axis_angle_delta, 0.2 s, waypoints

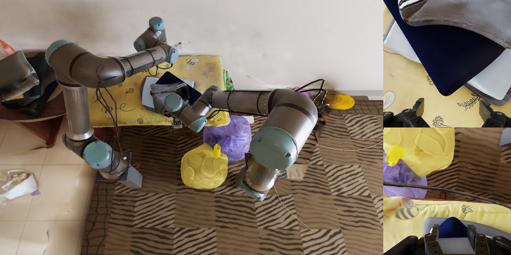R 262 51 170, 31 -1 -95, -5 100 -3, 50. L 615 155 168, 0 0 -100, -31 95 0, 87. Camera -277 -23 1168, 42 0 -91, 1 -100 0

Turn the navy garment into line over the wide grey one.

right position: 0.0 0.0 -2.1; rotation: -0.13 0.07 -0.99 0.1; gripper: 5.0
left position: -0.1 -0.1 -2.1; rotation: 0.52 0.60 -0.60 0.1
